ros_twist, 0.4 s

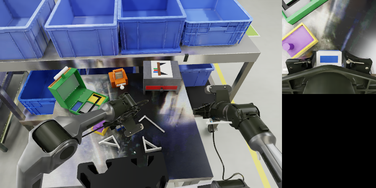R 267 -323 161, 64 -5 -77, 9 100 0, 34. L 344 18 33, 32 13 -94, 39 -92 0, 64. Camera -116 -6 739, 65 -9 -76, -14 -99 0

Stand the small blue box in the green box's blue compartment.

right_twist: {linear: {x: 0.000, y: 0.000, z: 0.000}, angular: {x: 0.00, y: 0.00, z: 0.00}}
right_gripper: {position: 0.034}
left_twist: {linear: {x: 0.000, y: 0.000, z: 0.001}, angular: {x: 0.00, y: -0.02, z: 0.01}}
left_gripper: {position: 0.015}
